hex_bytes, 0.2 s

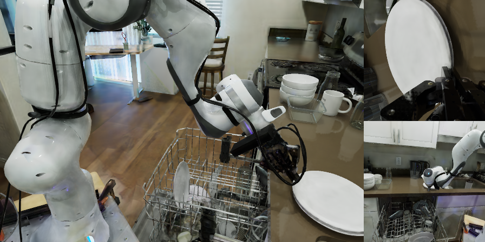R 330 459 506, 57 67 -48, -51 74 43, 6. Camera 493, 1 48 88, 100 -1 0

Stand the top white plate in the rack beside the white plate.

80473C7897B77F380BFFF
